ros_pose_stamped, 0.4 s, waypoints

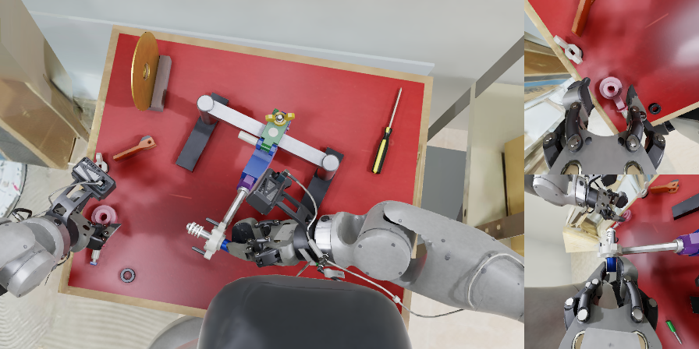R 246 79 173, -12 89 -44, 69 -25 -68, 18. L 272 327 37, 38 -25 -89, -53 -85 1, 58. Camera 179 26 1255, 16 2 -99, 13 -99 0
right_pose: {position: {x: 0.2458, y: 0.0787, z: 0.1725}, orientation: {x: -0.775, y: -0.343, z: -0.151, w: 0.509}}
right_gripper: {position: 0.0178}
left_pose: {position: {x: 0.2717, y: 0.3273, z: 0.0365}, orientation: {x: 0.936, y: -0.265, z: 0.222, w: 0.069}}
left_gripper: {position: 0.0581}

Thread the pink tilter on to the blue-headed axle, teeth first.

right_pose: {position: {x: 0.2456, y: 0.0789, z: 0.1724}, orientation: {x: -0.775, y: -0.343, z: -0.152, w: 0.509}}
right_gripper: {position: 0.0000}
left_pose: {position: {x: 0.2703, y: 0.3269, z: 0.0240}, orientation: {x: 0.935, y: -0.270, z: 0.218, w: 0.068}}
left_gripper: {position: 0.0580}
